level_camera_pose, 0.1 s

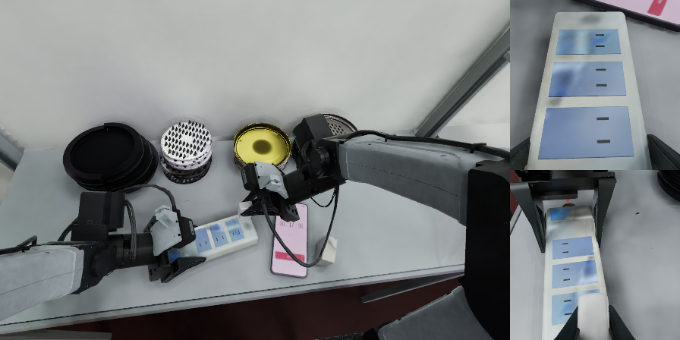R 12 471 215, -82 55 -17, -22 -2 97, 15. L -91 535 163, 78 56 28, 35 -2 -94, 67. Camera 561, 5 84 55, 100 -6 0
R503618304418555483478498597015 L477634291578556528535498406067

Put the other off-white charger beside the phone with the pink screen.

R513615304416554492489498599000 L477635290576559527536497407025
